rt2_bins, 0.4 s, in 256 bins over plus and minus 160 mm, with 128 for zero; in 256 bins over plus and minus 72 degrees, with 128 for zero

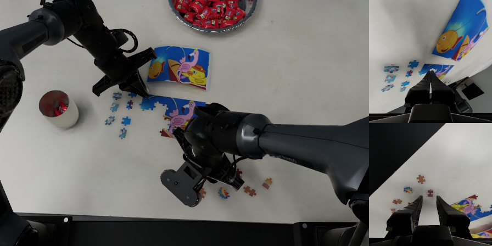R 153 -46 40, -2 -3 -100, 65 76 -4, 33. L 332 97 34, -22 -54 -81, 35 -82 45, 0. Camera -1 -4 704, 36 1 -93, 2 -100 0

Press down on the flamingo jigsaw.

0 127 129 115 128 128 128 168 127 129 122 128 128 128 255
